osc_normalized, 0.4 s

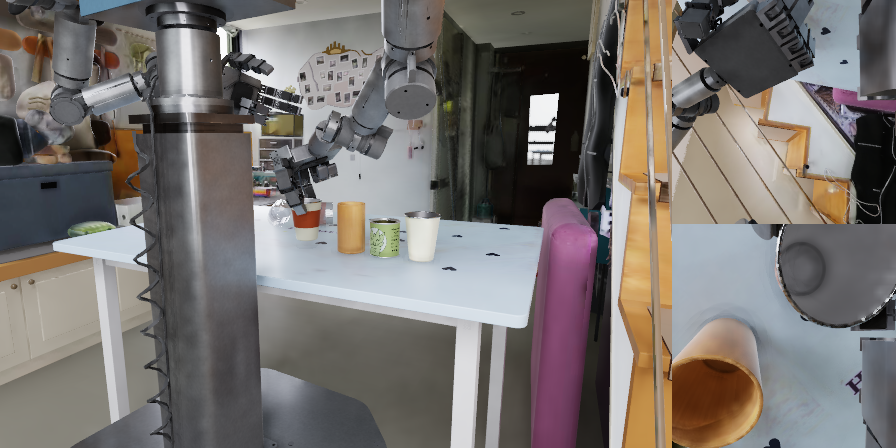R 382 47 108, -1 -24 -97, -100 -8 3, 54, tips -105 -37 152, -142 -110 145, -113 -123 148, -51 -80 42, -35 -101 42. L 447 199 409, -19 -98 -11, 59 -2 -81, 118, tips -106 27 156, -168 152 140, -146 175 142, -47 84 39, -29 104 40. Camera -530 -624 281, 83 53 -19, 54 -84 -1

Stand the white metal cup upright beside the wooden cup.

[0.000, -0.001, -0.028, 0.000, 0.000, 0.000, 0.45, 0.000, 0.000, 0.000, 0.000, 0.000, 0.000, 0.000, 0.000, 0.000, 0.000, 0.000, 0.000, 0.000, 0.000, 0.000, 0.000, 0.000, 0.000, 0.000, 0.000, 0.000, -0.39, 0.000, 0.000, 0.000, 0.000, 0.000, 0.000, 0.000, 0.000, 0.000, 0.000, 0.000, 0.000, 0.000, 0.000, 0.000]
